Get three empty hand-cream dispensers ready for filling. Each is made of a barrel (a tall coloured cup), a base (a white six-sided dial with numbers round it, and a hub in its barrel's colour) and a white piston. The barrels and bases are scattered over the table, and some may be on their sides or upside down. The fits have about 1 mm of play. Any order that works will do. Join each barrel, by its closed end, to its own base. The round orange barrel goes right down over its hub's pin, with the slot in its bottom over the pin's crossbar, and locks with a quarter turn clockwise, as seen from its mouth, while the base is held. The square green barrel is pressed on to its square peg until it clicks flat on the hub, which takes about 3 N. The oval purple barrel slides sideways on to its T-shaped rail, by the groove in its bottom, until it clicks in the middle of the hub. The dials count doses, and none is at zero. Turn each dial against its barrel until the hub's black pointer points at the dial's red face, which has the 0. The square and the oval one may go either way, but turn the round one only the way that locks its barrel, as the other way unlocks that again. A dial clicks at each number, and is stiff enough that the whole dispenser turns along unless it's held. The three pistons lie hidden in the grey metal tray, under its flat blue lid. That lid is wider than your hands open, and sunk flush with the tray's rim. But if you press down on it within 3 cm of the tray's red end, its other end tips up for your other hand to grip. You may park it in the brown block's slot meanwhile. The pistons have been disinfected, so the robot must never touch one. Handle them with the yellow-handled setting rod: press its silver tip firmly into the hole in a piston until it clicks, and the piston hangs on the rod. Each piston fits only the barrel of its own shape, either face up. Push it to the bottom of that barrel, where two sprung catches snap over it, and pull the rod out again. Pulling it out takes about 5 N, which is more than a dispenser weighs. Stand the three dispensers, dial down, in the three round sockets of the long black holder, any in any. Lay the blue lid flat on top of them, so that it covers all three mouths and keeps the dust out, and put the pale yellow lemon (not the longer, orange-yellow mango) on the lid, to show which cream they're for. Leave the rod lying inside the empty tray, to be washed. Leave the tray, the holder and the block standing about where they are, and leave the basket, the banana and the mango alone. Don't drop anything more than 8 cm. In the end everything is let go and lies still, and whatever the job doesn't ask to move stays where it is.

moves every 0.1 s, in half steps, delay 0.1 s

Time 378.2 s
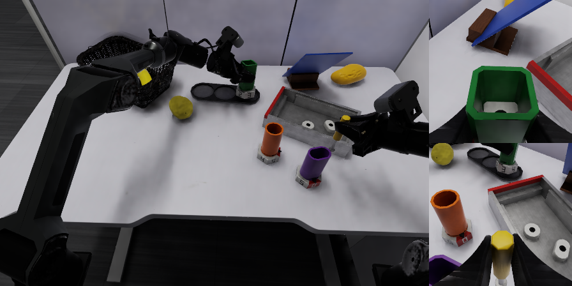C551 R564599345445546570579500561016 L527614409583551521533484407039

L502492500
L500492502
L500496502
L500496502
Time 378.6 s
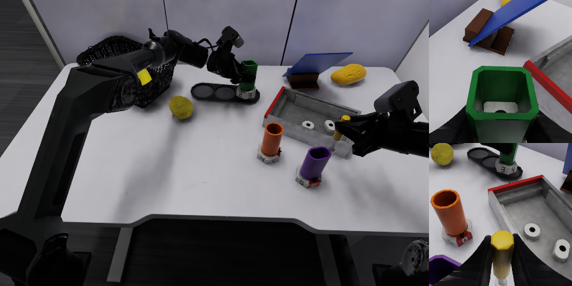C551 R564599345445546570579500561016 L527614409584551520532484407039

L500496502
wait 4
L502502500
L506504497
L506510499
L504516502
L504522500
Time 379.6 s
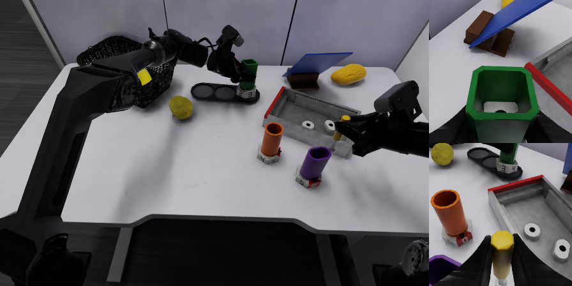C551 R564599345445546570579500561016 L527614409584551520532484407039

L504526500
L504522502
L502524502
L500528502
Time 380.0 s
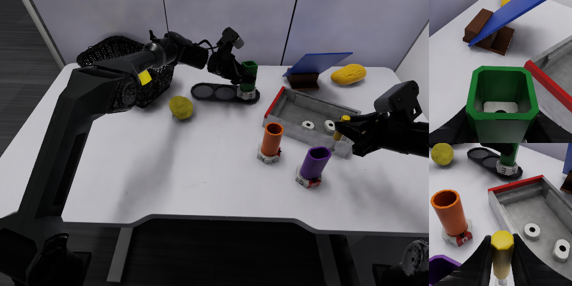C551 R564599345445546570579500561016 L527615409584551519531484406039

L500526502
L500524504
L498530504
L498530502
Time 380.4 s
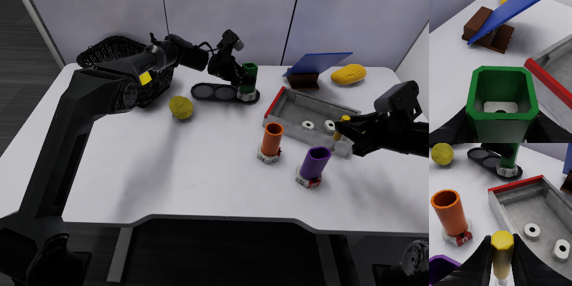C551 R564599345445546570579500561016 L527616409584550519531483406039

L496536502
L496542502
L496540502
L496542502
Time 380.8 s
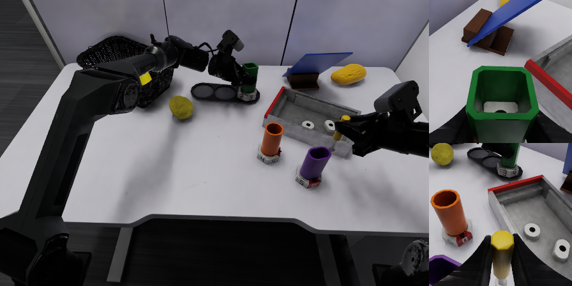C551 R564599345445546570579500561016 L528616409585549519531484406039

L494544501
L494544501
L494544501
L494544501
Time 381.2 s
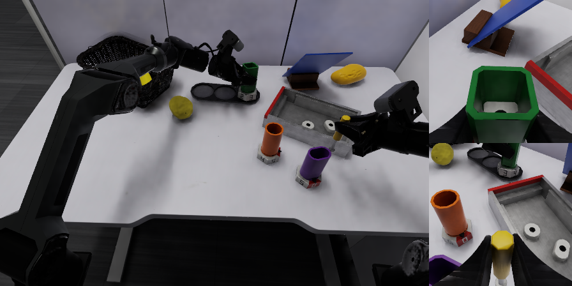C551 R564599345445546570579500561016 L528616409585548520530484406039

L494544501496498504490
L500500500500500500490
L500500500
L500504500
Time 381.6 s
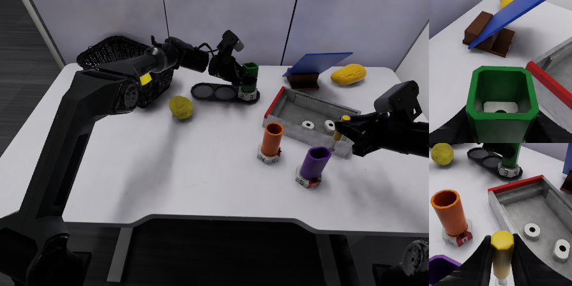C551 R564599345445546570579500561016 L528616409586548520531485406039

hold
L498504500498500504490
L496504502497500506490
L497506506499500506490
L499506510502500504490
